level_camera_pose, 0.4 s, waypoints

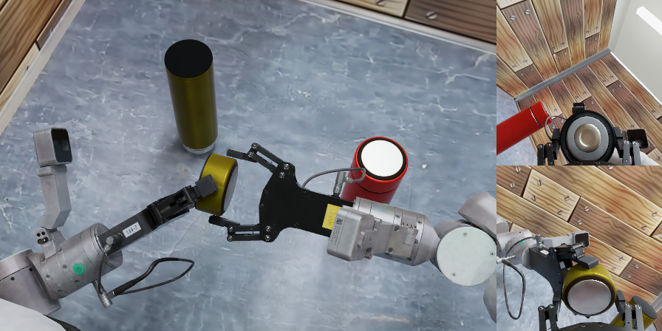R -15 602 294, -96 2 29, 25 -49 83, 70. L -39 595 294, 86 -35 37, -15 -87 -48, 68. Camera 865, 1 88 47, 100 -1 0
R496651324404502529525451583070 L490649324586465537485413452068

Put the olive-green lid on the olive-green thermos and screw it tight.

R495648323404502530525450583070 L490649324586465537485413452026
